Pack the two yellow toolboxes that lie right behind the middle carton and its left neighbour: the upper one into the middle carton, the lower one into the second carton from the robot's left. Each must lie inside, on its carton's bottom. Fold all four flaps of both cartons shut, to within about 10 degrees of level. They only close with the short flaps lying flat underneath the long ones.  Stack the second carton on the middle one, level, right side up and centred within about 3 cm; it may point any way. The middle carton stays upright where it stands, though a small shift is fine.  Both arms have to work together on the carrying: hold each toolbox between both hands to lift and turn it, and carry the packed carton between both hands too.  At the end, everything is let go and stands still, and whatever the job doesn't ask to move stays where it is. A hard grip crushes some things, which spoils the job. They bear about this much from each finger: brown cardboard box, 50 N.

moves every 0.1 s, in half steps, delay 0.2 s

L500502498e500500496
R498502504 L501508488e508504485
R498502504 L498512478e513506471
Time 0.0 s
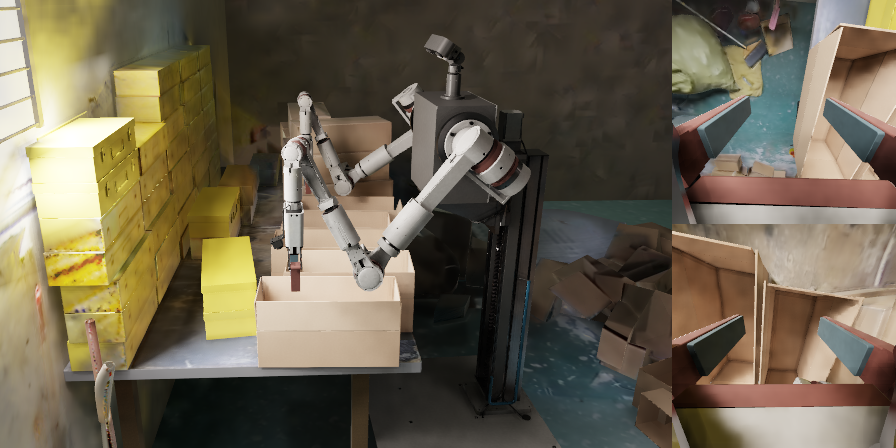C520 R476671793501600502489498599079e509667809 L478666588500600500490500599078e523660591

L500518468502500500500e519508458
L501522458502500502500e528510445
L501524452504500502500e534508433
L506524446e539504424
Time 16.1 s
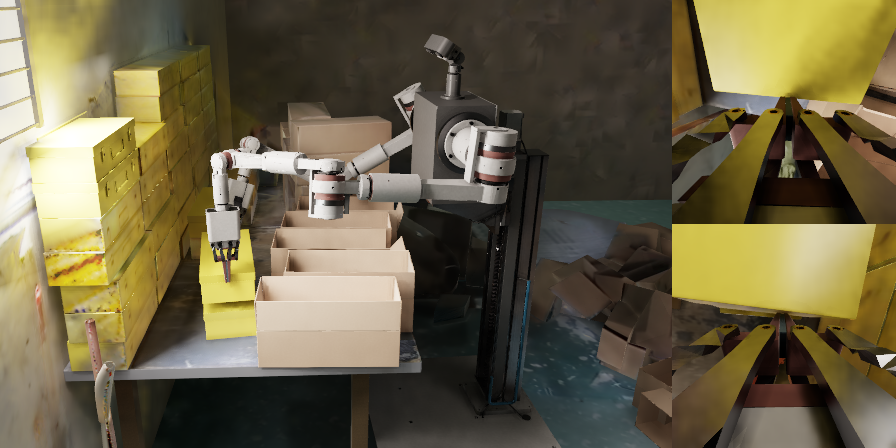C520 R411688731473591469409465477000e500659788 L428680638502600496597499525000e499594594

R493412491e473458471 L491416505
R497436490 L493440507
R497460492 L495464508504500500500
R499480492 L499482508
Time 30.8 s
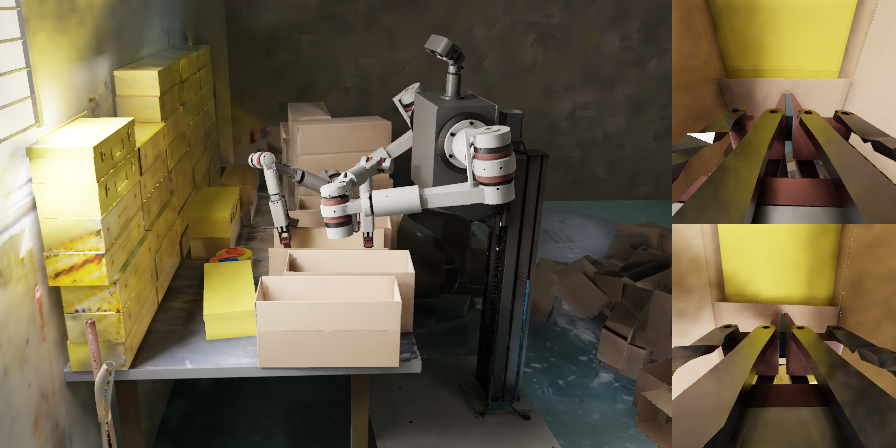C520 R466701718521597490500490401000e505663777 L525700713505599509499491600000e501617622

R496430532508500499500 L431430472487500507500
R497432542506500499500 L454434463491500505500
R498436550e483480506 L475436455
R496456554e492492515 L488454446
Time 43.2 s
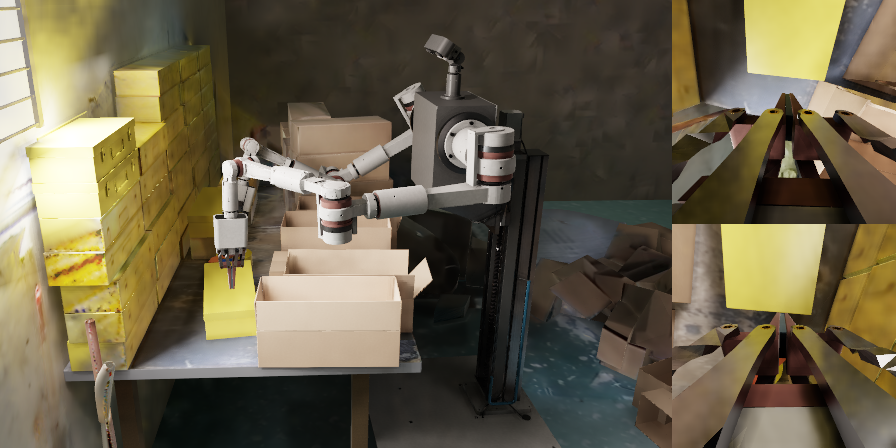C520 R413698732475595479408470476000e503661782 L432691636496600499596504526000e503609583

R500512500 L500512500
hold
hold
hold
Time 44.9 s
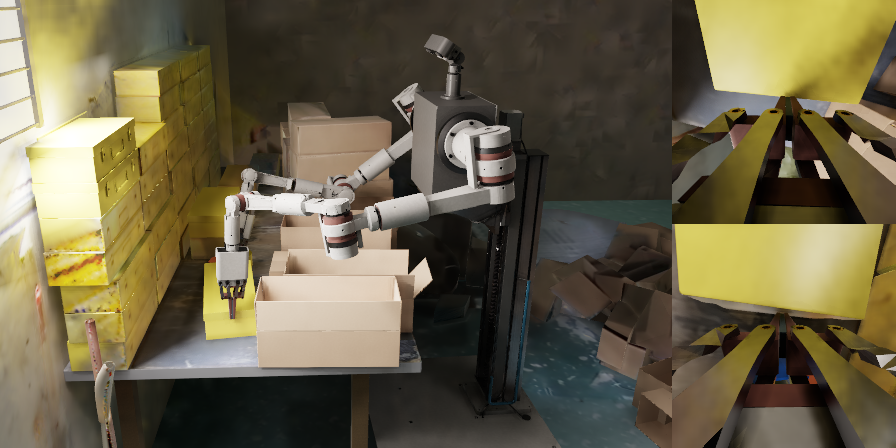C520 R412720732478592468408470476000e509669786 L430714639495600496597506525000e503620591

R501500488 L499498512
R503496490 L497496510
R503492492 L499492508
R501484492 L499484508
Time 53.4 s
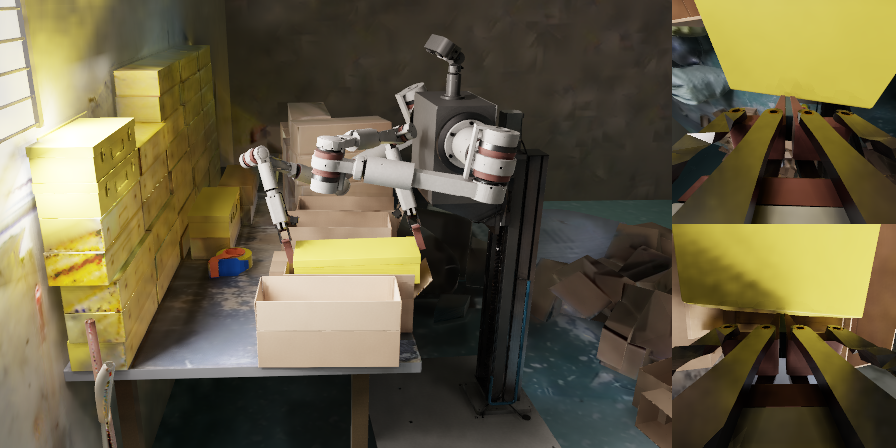C520 R469687672528591468503466406000e504650753 L563676670529591469505531595000e498591620

R490522501500498504500 L476540499499498510500e498528498
R496524500499498506500 L484544498499498508500
R502526500502498504500 L488548499499498506500
R506526499502498504500 L492548497499498506500
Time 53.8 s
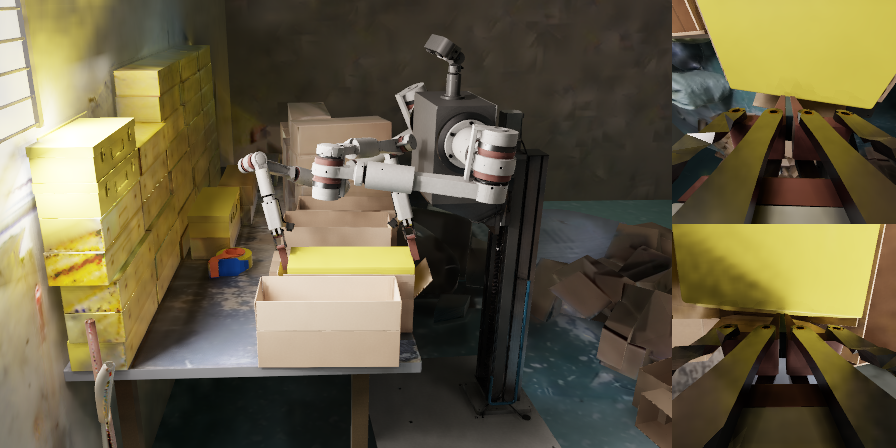C520 R466692672523592468504466406000e504651754 L560685670524592469503531595000e498596621

R508526499499498506500 L494548497499498506500
R510524499 L496542498499498506500e504542502
R510522499500498502500 L496536498e504546500
R508520499 L496530500500498504500
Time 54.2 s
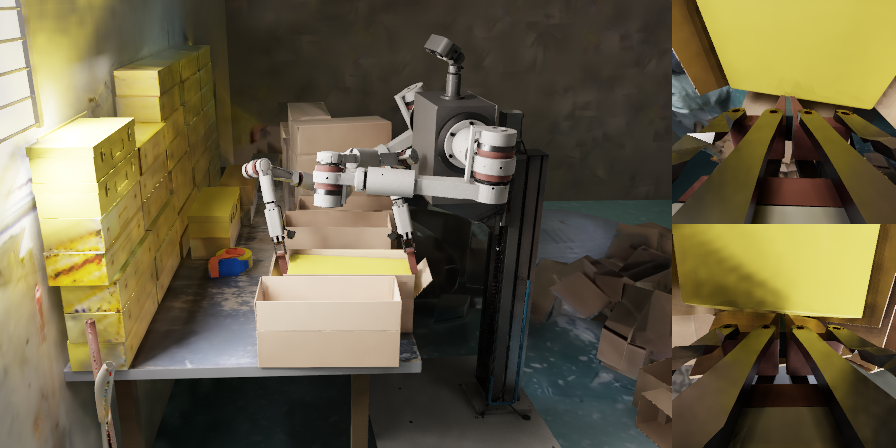C520 R465697672519593468505467406000e506654756 L560694670522593469502531595000e499600622

R508518499500496502500e499508512 L494528499
R508512501e497504512 L494520499
R508510503 L494512499e505532494
R506504499 L496506500e505536492
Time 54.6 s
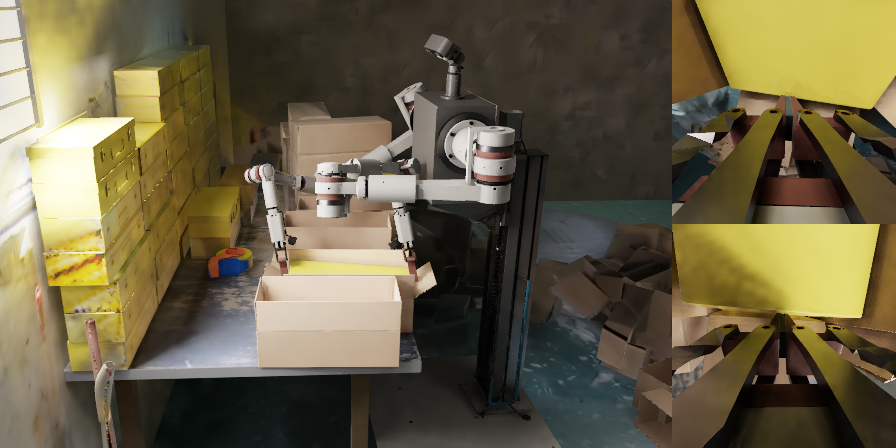C520 R465701672517593468506467406000e507657757 L560700670520593469502531595000e499608622

R504500500 L500502500
R502498500 L500502500
R500498498 L500502500
L498500500e505526494
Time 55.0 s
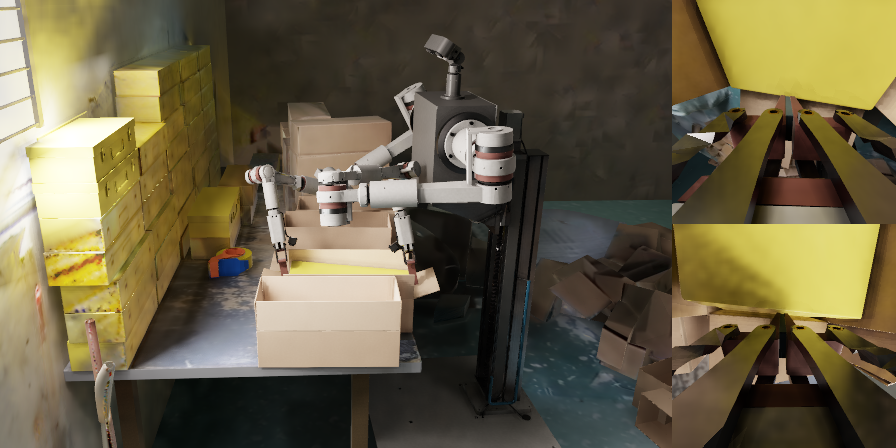C520 R465702672517593468507467406000e506657758 L560702670520593469501531595000e500612621

R502500498 L498500500e505532492
R502500498 L502500502
R502498500 L500500502500500498500
hold
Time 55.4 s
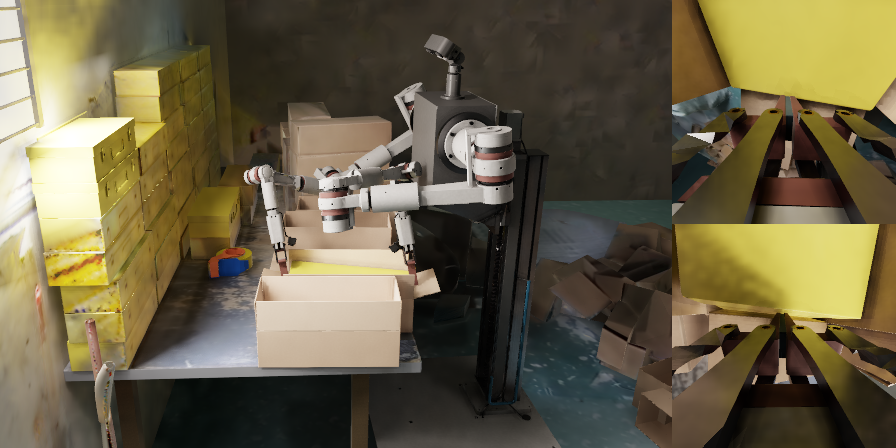C520 R465702672518593469507467406000e506656757 L560702670519593469501532595000e501616621

R502498498 L498500500e505524494
R500498498 L500500500e507530493
hold
R500498498 L500500500
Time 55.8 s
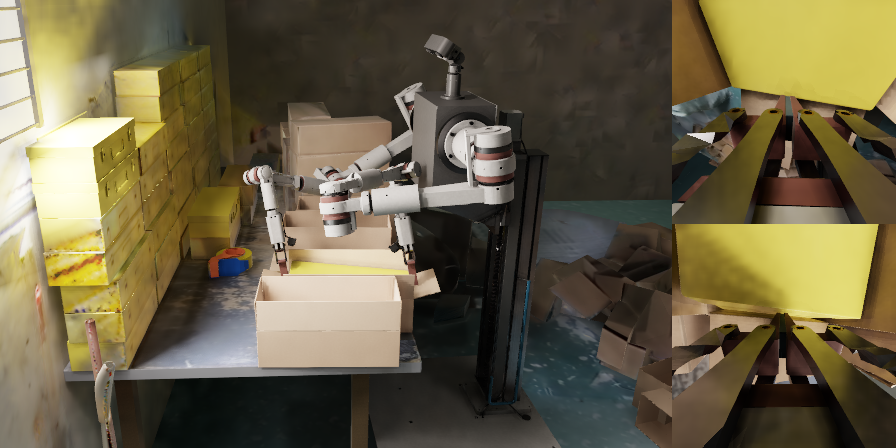C520 R466702672519593469508467406000e506656757 L560702670519593468501532595000e501618620

L502500500
R496494500 L504494500500500498500e505520494
R494488499e487490507 L506488501e505522492
R494488499e487490507 L508490501500500496500
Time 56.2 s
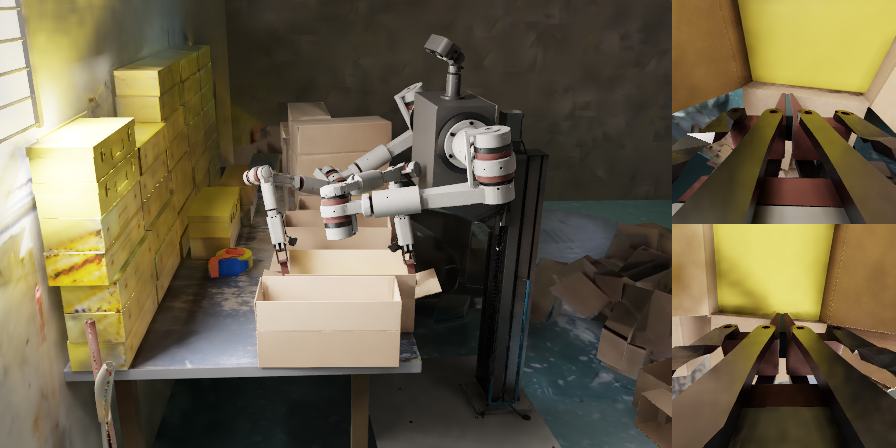C520 R466702672520593469508467406000e506655757 L559701669518593468501532595000e502620620

R494490501 L506492501
R484490500502506504500 L512488501500498496500
R474488499501512508500 L520482502501496492500
R450480498499516512500 L542474505500492480500e509530489
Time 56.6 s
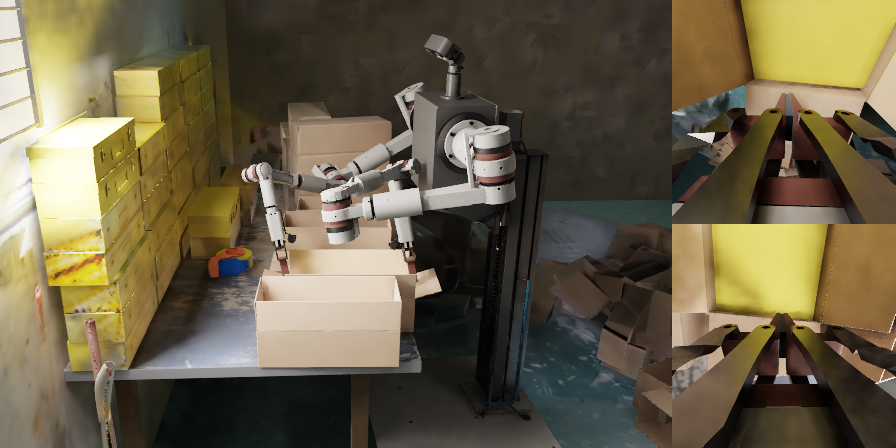C520 R465699671520593469507467406000e504653757 L560699670521593469501531595000e502623619

R428476500500518516500 L562466507497490472500e513544487
R421476501501512512500 L572470506495488469500
R422478499499504506500 L574478504495490471500
R441486502 L554486502496494479500
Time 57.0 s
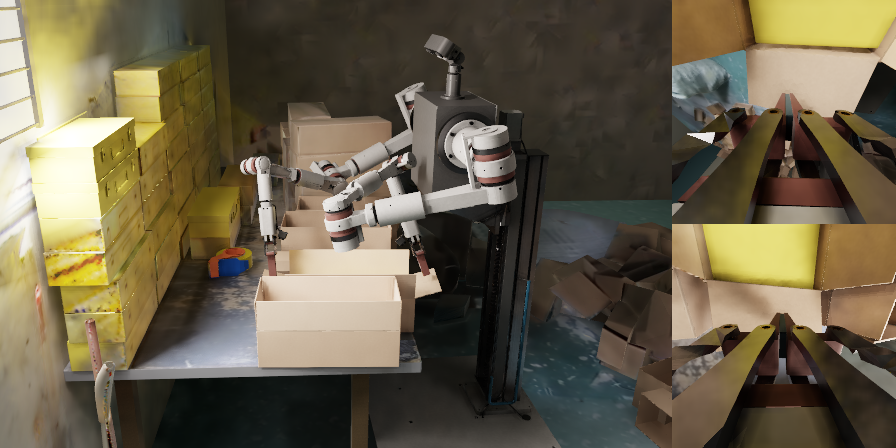C520 R452695671507594467500467406000e501650758 L572693670539587469501533594000e504628617

R464490502 L534492502497494488500
R482492498 L516496502498496496500
R496498500
hold
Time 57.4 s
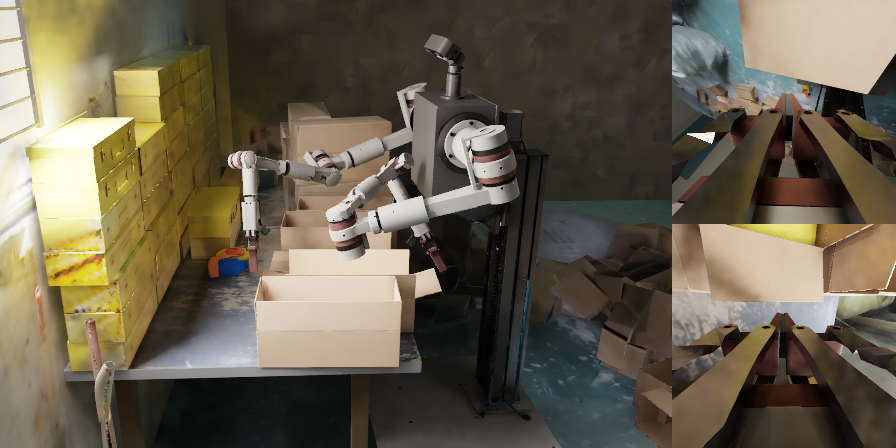C520 R442692672505595468500468405000e497643757 L581691671550581469501536593000e506633617

hold
R500510498 L502508500
R501520494 L504518502502500498500
R503538490500500502500 L508534501502498498500
R506554487 L514546500502498498500
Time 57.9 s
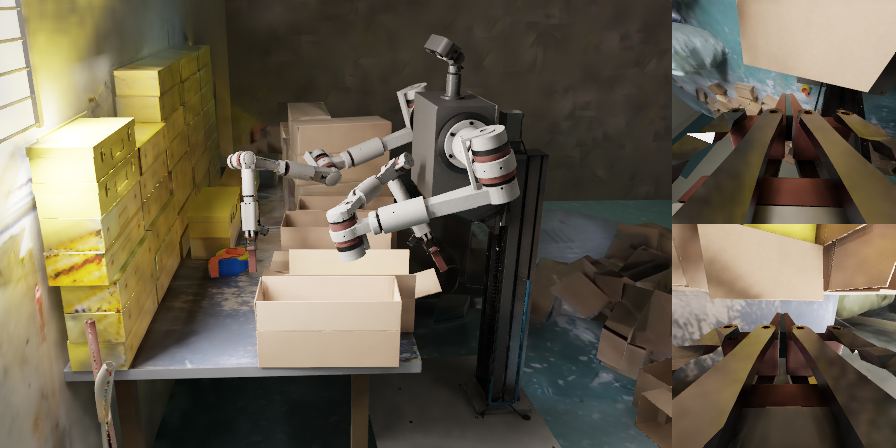C520 R441694671505594467500467406000e497643756 L582692671550581470501535594000e507635616

R513548489 L504540496
R521534494 L495532493502500502500e512524485
R527502497 L482504496501502508500e502504498
R530476499 L474478497499504512500
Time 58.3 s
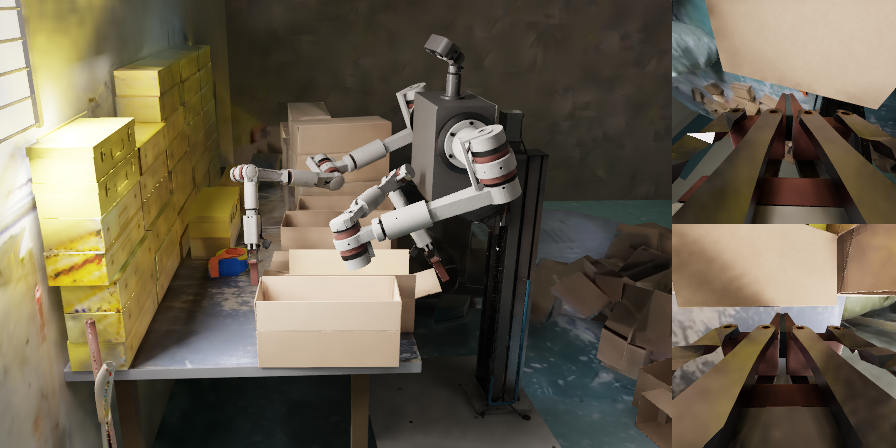C520 R443703669504594467500467406000e499647756 L582700671551581472500533594000e508638615

R536458500500498496500 L460460500496506516500
R544446499 L454450501496506516500
R558452500500498496500 L437458503502506522500
R568460503501496494500 L421468505505508527500
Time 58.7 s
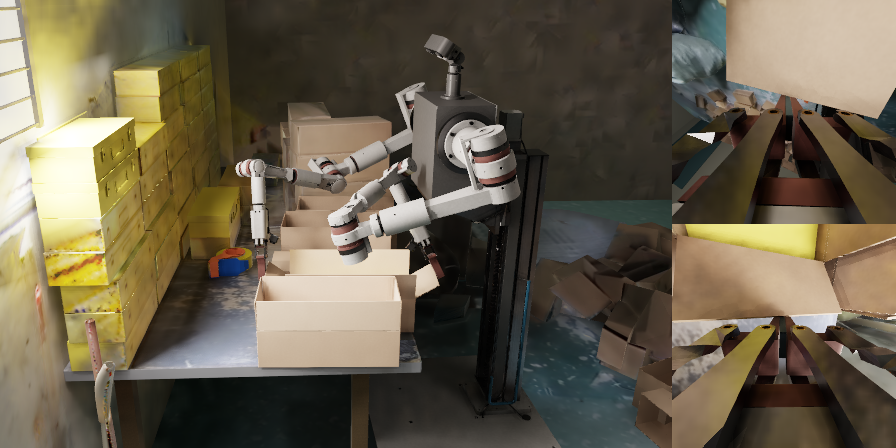C520 R451695669506594468500468405000e501650756 L576693670542585468501535594000e506633617

R574482506499496492500 L413488506507508527500
R578502507499496490500e532538498 L413504508509508525500
R574530504501496488500e536540498 L423528504512506517500
R566552499501496488500 L434548499515502510500e505526438
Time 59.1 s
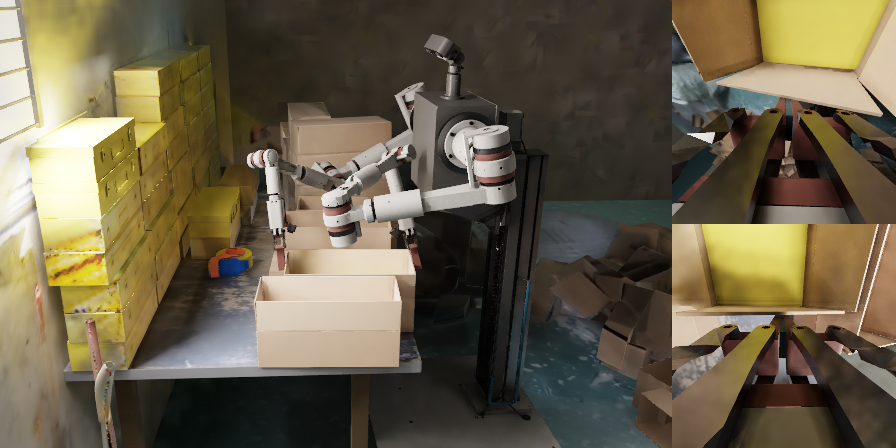C520 R467691670513594468501468405000e505655757 L558690672522593471499530595000e503625616

R546558501501496490500 L454556495513500506500e512540443
R532558500501498490500 L472558497510500503500
R518528504502500496500 L477528491506500503500
R505498509506500501500 L477498487504500500500
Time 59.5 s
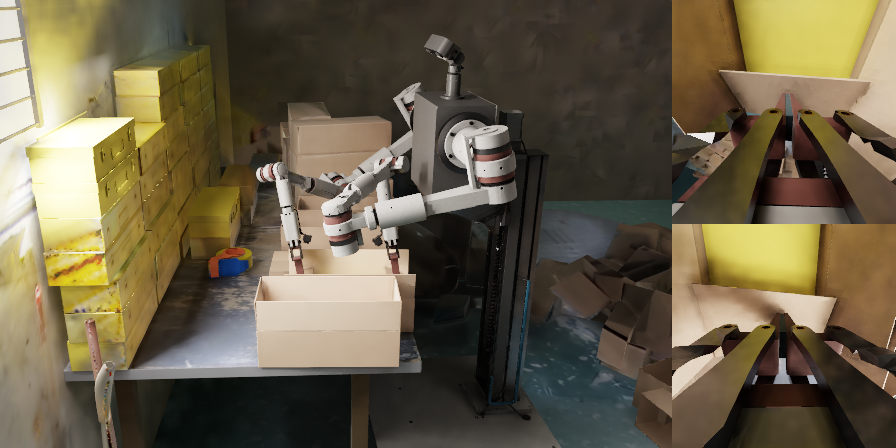C520 R478702670520593469500468405000e511661757 L546701672516597481499520598000e503626606

R500468516516502504500e474472495 L454468481506500501500
R502444520521502508500e467460488 L433446470506500503500
R497432526521500510500 L428438464506500501500e501470434
R499430528519500508500 L428434464508498499500e505474432
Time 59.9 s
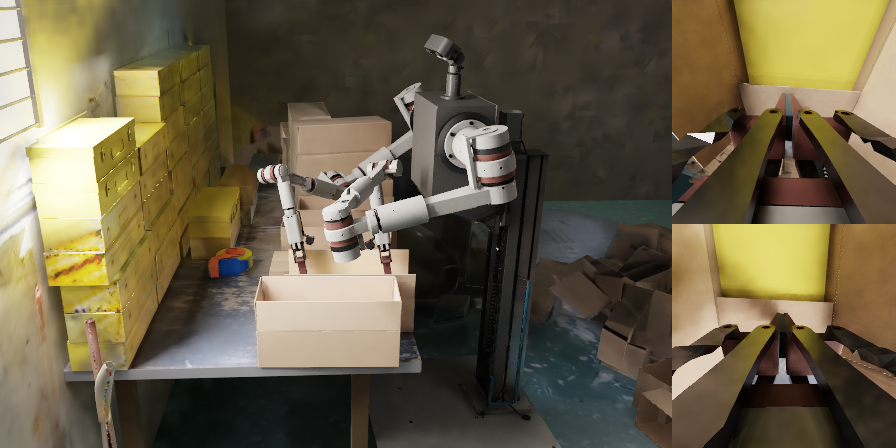C520 R480697674519596479500478402000e509658756 L537696668515598484500516599000e504625597

R498430538511500505500 L450434458505496494500
R499434546506500505500 L472436447501498492500
R496454552 L488454444497498492500
R498472554 L496472445495498491500
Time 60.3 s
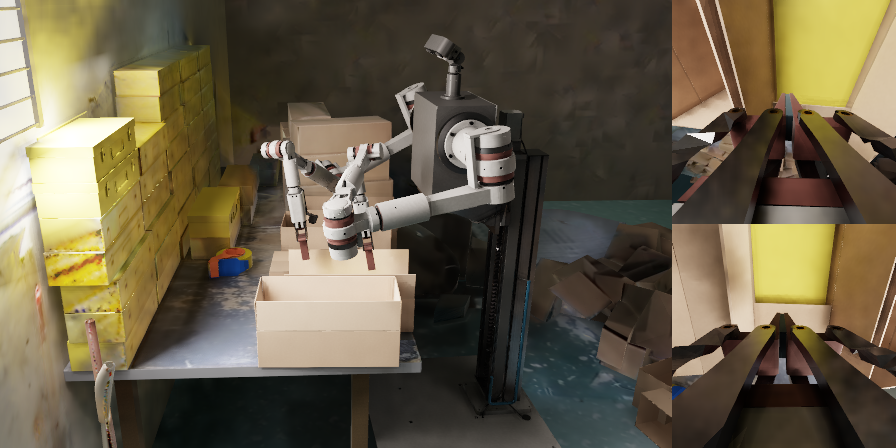C520 R480683682514598490501489401000e503651755 L527682658519597487500513599000e504619584

R498488540 L496488459497498494500
R497500526 L497498473496498496500
R498502514 L499500488e504514496
Le502514502
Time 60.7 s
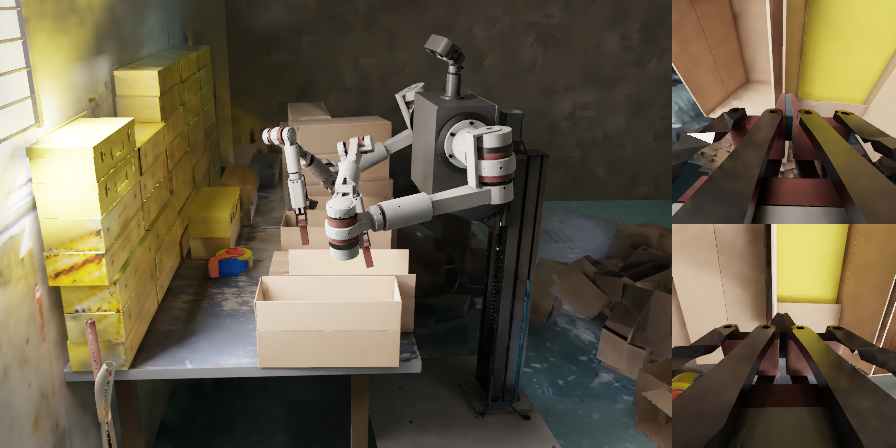C520 R479678690513599490501490401000e501651759 L526679649524596484500516599000e506616577

hold
hold
hold
R502508500 L498508500
